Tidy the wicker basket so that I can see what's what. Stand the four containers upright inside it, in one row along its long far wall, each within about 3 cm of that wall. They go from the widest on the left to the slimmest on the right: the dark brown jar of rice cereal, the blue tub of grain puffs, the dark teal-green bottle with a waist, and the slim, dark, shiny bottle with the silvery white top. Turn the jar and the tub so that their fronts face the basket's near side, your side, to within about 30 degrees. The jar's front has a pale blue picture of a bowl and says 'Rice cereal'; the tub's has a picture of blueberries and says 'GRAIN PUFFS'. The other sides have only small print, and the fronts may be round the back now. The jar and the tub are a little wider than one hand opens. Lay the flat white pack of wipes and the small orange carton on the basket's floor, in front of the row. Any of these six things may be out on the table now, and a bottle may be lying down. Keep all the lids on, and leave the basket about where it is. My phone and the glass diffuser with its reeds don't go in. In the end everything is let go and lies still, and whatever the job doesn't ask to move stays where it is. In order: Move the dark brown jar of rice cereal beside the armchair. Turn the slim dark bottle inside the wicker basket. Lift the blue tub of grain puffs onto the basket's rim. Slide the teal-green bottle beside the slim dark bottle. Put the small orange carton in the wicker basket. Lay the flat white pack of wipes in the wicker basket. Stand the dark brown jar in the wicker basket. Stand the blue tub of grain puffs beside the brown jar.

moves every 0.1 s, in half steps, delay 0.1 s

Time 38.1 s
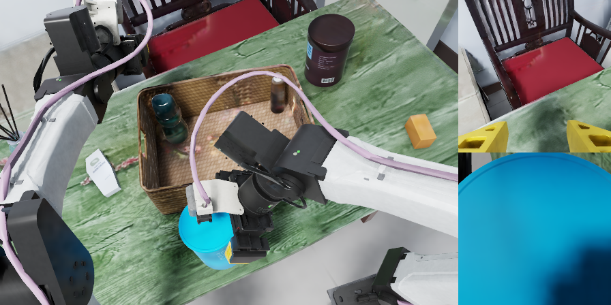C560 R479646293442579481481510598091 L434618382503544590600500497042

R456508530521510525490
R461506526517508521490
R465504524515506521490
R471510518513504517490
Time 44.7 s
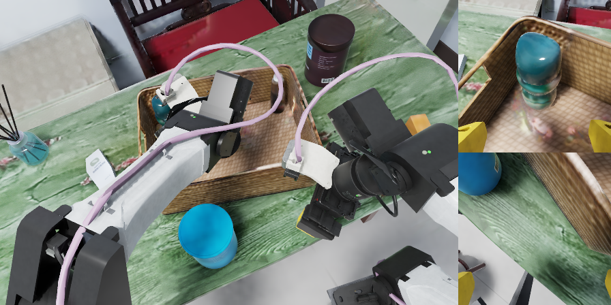C560 R518643306456588517542504591093 L458641348447558562577501564073

hold
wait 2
L489512525502504500500
L475526551504506498500
L475530557504506498500
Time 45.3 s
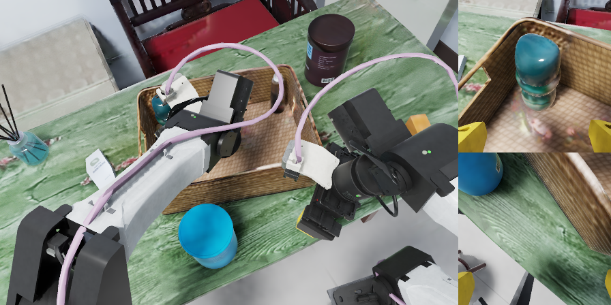C560 R517643305455588517542504591093 L459641349447558562577501564073

L463542558502506498500
L465542552500506498500
L469540548500508496500
L478536537500506496500
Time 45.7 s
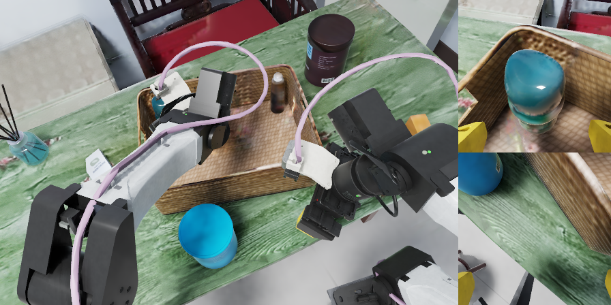C560 R517643305455588517542504591093 L452647357446556563576500565073

L482530531500506496500
L487526527500506496500
L485524525500506496500
L485522523498506498500
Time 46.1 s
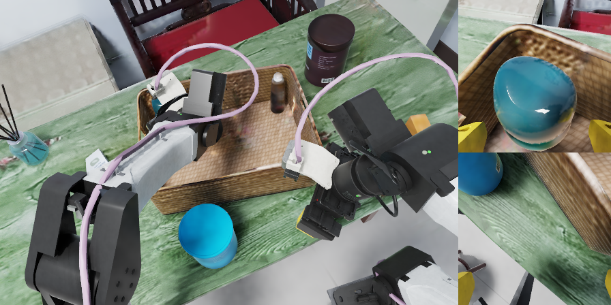C560 R517643305455588517542504591093 L449651361446557563576501565073

L489516521500506496500
L491516520500506496500
L491514520500504496500
L489514517
